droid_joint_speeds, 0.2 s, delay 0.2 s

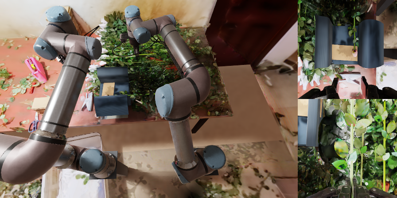R joints 111 -53 52 -88 -90 108, 652 79 1033, 0 -1 -100, 100 5 0, 5. L joints 77 -97 88 -81 -91 -105, 453 335 1166, 0 0 -100, -100 -4 0, 44. Camera -102 15 1847, 46 0 -89, -3 -100 -1

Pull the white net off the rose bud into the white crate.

[0.08, -0.71, 1.12, -0.41, 0.00, 0.08, 1.00, 0.00, 0.00, 0.00, 0.00, 0.00, 0.00, 0.50]
